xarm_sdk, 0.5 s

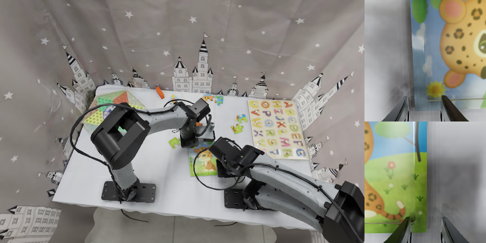R 106 -141 25, 19 1 -98, 13 -99 2, 28. L 211 2 23, 0 -17 -99, -99 -13 3, 29. Camera -120 20 827, 47 3 -88, 6 -100 0
right.set_servo_cartesian([106.1, -140.5, 25.4, 179.0, -10.7, 7.7])
right.set_gripper_position(243)
left.set_servo_cartesian([210.7, 2.4, 23.5, 178.5, -9.4, -82.5])
left.set_gripper_position(254)

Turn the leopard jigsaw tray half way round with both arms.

right.set_servo_cartesian([110.9, -135.5, 15.2, 179.9, -11.9, 6.8])
right.set_gripper_position(246)
left.set_servo_cartesian([214.2, -2.4, 14.7, 179.3, -11.1, -83.0])
left.set_gripper_position(249)
